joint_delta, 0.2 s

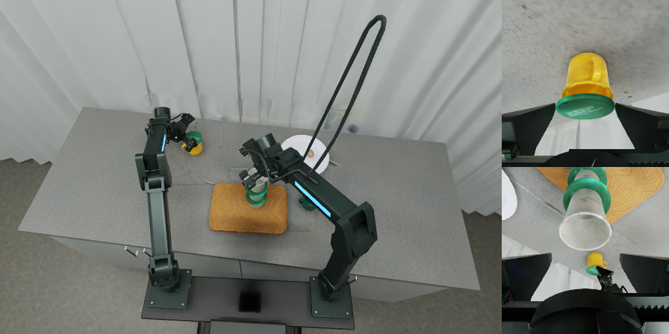R joints 36 95 82 -45 0 -6, 344 -6 291, 37 31 -87, -67 74 -1, 85. L joints 11 156 135 -45 27 48, 596 299 96, 40 -37 -84, 67 75 -1, 83. Camera -150 -9 1169, 50 3 -87, 5 -100 0

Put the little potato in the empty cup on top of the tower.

R496493562424502504501 L487419408514502506495
